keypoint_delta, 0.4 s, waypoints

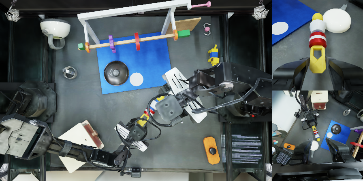R 84 560 -6, -45 84 -29, -53 1 85, 46. L 18 812 -89, 50 64 58, 78 -4 -62, 32. Camera 870, -1 100 6, 100 1 0

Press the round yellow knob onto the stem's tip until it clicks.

R500499499497499502502500494 L503511499494497505513497491
